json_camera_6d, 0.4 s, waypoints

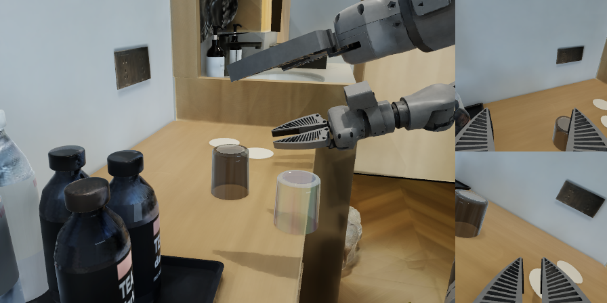R 115 -30 865, -97 19 16, -2 -70 71, 27. L 47 -110 502, -77 18 62, 57 -26 78, 119. Camera 316, 0 -94 -33
{"right": {"position": [0.115, -0.030, 0.865], "rotation": [-0.246, -0.683, -0.687, -0.023, -0.705, 0.709], "gripper": 0.027}, "left": {"position": [0.047, -0.110, 0.502], "rotation": [-0.298, -0.950, -0.094, 0.569, -0.256, 0.781], "gripper": 0.119}}

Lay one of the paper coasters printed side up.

{"right": {"position": [0.168, -0.061, 0.943], "rotation": [-0.417, -0.867, -0.274, 0.074, -0.333, 0.940], "gripper": 0.032}, "left": {"position": [0.047, -0.110, 0.502], "rotation": [-0.298, -0.950, -0.094, 0.569, -0.256, 0.781], "gripper": 0.119}}
